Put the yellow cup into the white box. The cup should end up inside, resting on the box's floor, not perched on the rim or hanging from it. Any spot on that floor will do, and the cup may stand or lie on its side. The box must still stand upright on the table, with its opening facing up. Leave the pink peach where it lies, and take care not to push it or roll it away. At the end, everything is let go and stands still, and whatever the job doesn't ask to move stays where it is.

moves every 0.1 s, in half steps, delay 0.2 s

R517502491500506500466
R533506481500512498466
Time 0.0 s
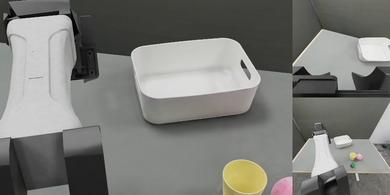C540 R465608390485567572598502518074

R562512463499524496481
R585528447495534495500
R609548432491544494500
R620558424486548492500
R626562423486550492500
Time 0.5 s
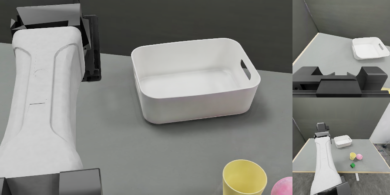C540 R476605384496563577600501504039

R624562423486550492500
R622566423486548492500
R620568424484548493500
R620574428484546493500
R620574434486544492500
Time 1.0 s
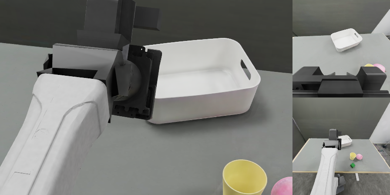C540 R503611370526564573595498468039

R605578445485538495500
R589580454485532499500
R566582471486524501500
R549586480484520503500
R528582486485516505500
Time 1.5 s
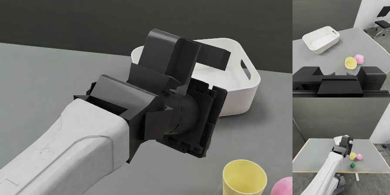C540 R526618362550561562581494441039

R519572484485514505500
R509558482487510505500
R502550481487508507500
R500546482487508507500
R499544484489506506500
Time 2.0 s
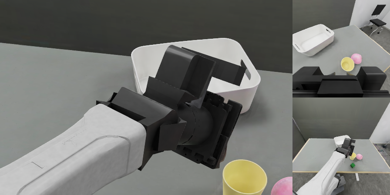C540 R530623362553562558578491438039

R499544484489506506500
R497542484489504506500
R497536486491504506500
R498520490494502503500
R501510494
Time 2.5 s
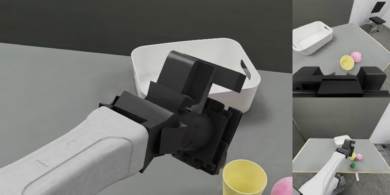C540 R530628360553565554577491436039

R502504498
hold
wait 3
R515512515
R533524532
R539540541498500502500
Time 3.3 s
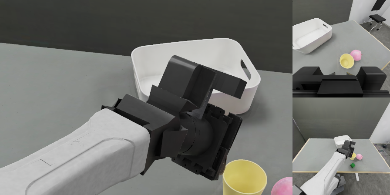C540 R531629360554565553576490436039

R536546540
R529546535
R520542529
R512538522
R505524515
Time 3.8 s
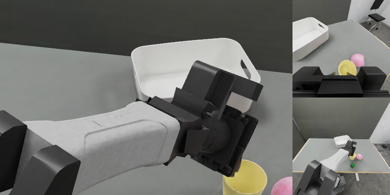C540 R539638368555566552574490433039

R505520513
R505516515
R505518515
R503518514
R501516514
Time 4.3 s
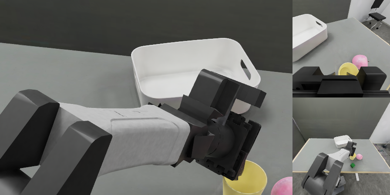C540 R541643370555566551574490433039

R501514514
R503514514
R500512512
R498508509
R495504507
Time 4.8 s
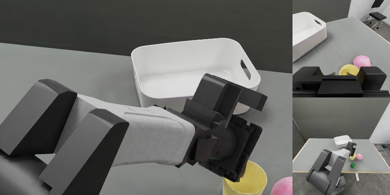C540 R543646372555566551574490433039

R498502509
R498500509
R497500507
R497498507
R497498505
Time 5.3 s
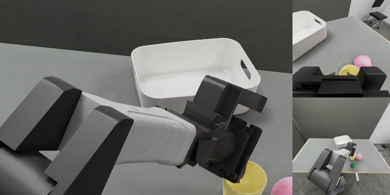C540 R543647372554566551575490434039

R499498504
hold
hold
hold
hold
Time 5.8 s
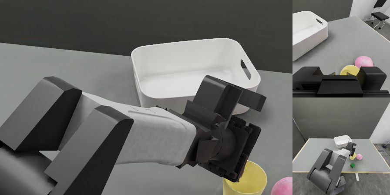C540 R542647372553566553576491435039

R500498502500502500461
R500498502500502500461
R500496502502502500476
R500496502502502500495
R500496502500502500495
R500496502500502500495
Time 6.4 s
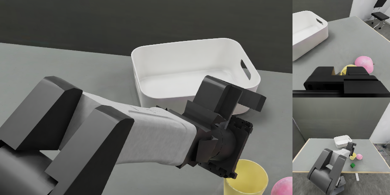C540 R542647372553566553576491435005

R497470505502498500495
R493444505502496500495
R488404523504492497495
R491366547509488492495
R495342576514484489495
R496342586516484489495
R496372582513486491495
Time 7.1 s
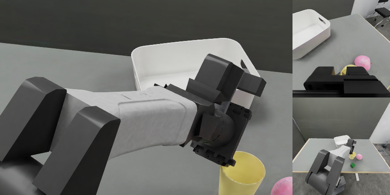C540 R539635375548571551579490439005

R496406574507488495495
R494446554502490500495
R497462539502494500495
R497470525
R495474517
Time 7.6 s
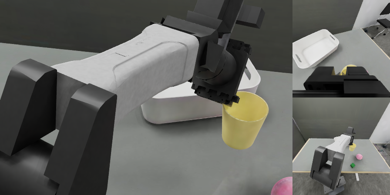C540 R540618388546568557583491444005

R494480513
R496482511
R496482511
R496482511
R498484511
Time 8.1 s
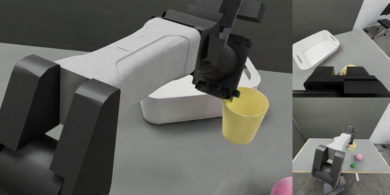C540 R539617389546567558583491445005

R499490506
hold
hold
hold
hold
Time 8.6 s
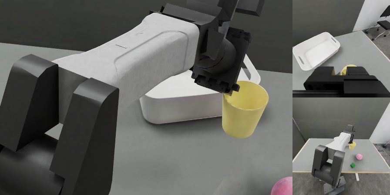C540 R539615390546566559583491445005

hold
R494498520500498500495
R489494539500496500495
R481492571500492498495
R480492587500492498495
R478494604500492498495
R477498610500492498495
R477502614500492498495
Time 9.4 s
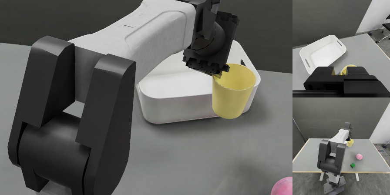C540 R534613406540566563588492453005

R478506616500492498495
R479522614500492498495
R481534612499492496495
R484564595497492496495
R485586582498492498495
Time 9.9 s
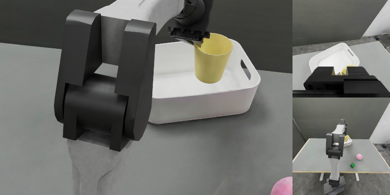C540 R528616433534566567592492461005

R495602556498492498495
R499604537498490498495
R499598515498490498495
R495606497492488500495
R495604487486490501495
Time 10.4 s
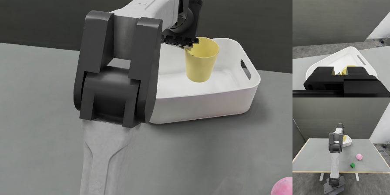C540 R526630448532562572594492466005

R497594484486490501495
R499572484490492500495
R499556486492494500495
R501546484492496500495
R501542484492496500495
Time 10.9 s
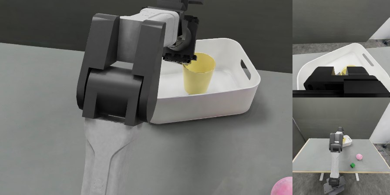C540 R525641448529564571595491469005

R501542484490496500495
R501540484492496500495
R501538484492496502495
R501540484492498502495
R503532485492498502495
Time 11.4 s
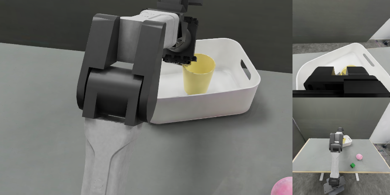C540 R525642448528564572595491470005

R504520491
R503508495
hold
hold
R502498500500500500527
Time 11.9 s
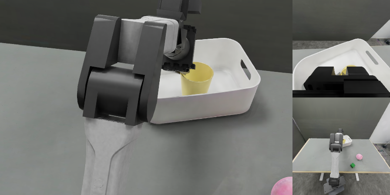C540 R524646446527567570596491472005

R502498500500500500527
R502498500500502500522
R502496500
R502470498
R501444496
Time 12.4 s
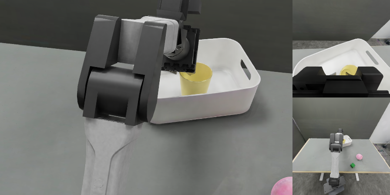C540 R524646446527567570596491472031

R498402488
R498354490511502496500
R495338483517502495500
R499352494523500493500
R496360489523500493500
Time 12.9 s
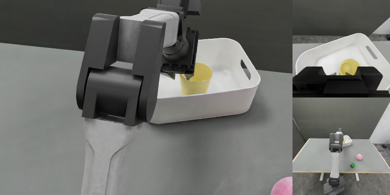C540 R522642439525574563596490473031

R495394485518500497500
R494416481512502498500
R495436485510502498500
R495450487506502499500
R496460489506502499500
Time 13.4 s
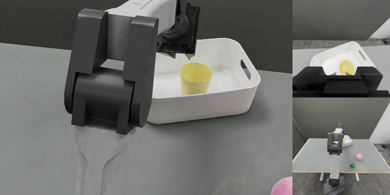C540 R522628438526568568596491473031

R496460491506502499500
R497458493508502498500
R497458493508502498500
R498462492506500499500
R499474494
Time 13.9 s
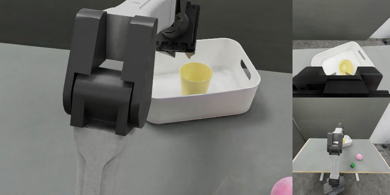C540 R522626437526568569596491473031

R500492498
hold
hold
hold
hold
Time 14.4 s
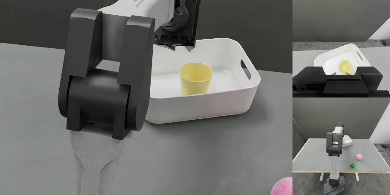C540 R522623437527566570596491472031

hold
hold
hold
hold
hold
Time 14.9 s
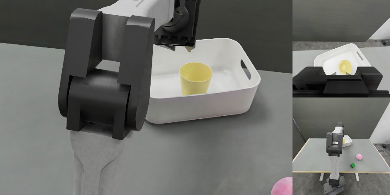C540 R522623437527566570596491472031

hold
hold
hold
hold
hold
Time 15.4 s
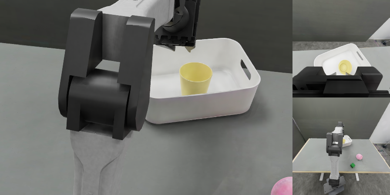C540 R522623437527567570596491472031

done
